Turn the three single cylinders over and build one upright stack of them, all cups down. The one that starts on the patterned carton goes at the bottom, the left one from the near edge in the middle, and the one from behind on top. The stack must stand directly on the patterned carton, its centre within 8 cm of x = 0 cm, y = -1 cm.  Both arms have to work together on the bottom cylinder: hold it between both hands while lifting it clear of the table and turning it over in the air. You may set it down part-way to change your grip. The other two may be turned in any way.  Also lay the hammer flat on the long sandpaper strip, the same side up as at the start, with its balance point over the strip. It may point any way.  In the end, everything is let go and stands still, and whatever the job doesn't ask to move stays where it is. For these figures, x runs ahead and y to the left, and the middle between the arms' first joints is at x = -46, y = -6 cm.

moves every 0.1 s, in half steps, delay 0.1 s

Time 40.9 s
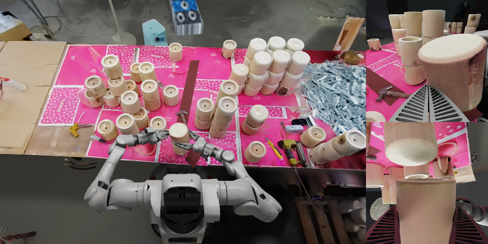C562 R494819398418523553444493417117e591771275 L480827406584539538541501409000e388759299

R499488506508500497500 L512494493
R499490506 L510496493
R498490504 L511496492
R498490504 L511496492
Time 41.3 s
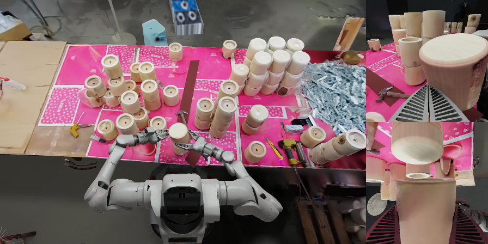C562 R494818398419523553445500416117e591771275 L481827406584539538541501409000e389759299

R498492504 L511496492
R498492504 L510496490
R498492504 L510496490
R507516512509500506500 L514508502500502500500
R513534520513500510500 L518518511
R512526519512500509500 L518512511498502501500
R506520518510500507500 L513510508
R502526513510500507500 L512518503
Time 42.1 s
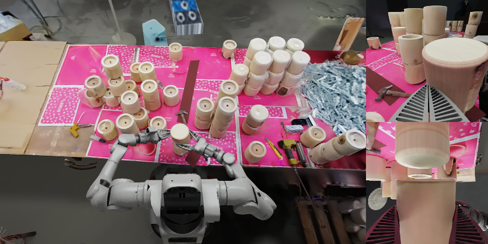C562 R496824400417515554445501416117e585775278 L482830408583540538541501409000e390760301

R500526510509500506500 L511520502500502500500
R500516510508502504500e476512525 L510514500
R499508508507500502500 L509508498
R499504506 L510508497
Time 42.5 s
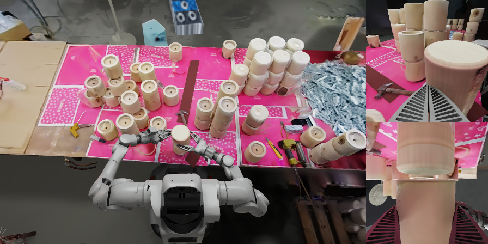C562 R497830401417510555445503416117e579778282 L482835409583541538541501409000e392761303

R499502506 L509508496
R497504502 L508510494
R497500502 L508506494
R497500502 L508506494
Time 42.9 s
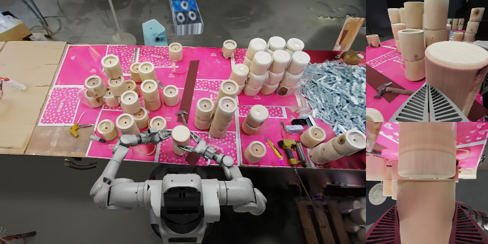C562 R497832401417509555445504416117e577779284 L483836410583541538541501409000e393762304

R497502502 L508508494
R497502502 L508508494
R497500502e504498509 L508508494
R496500501e508498507 L507508492
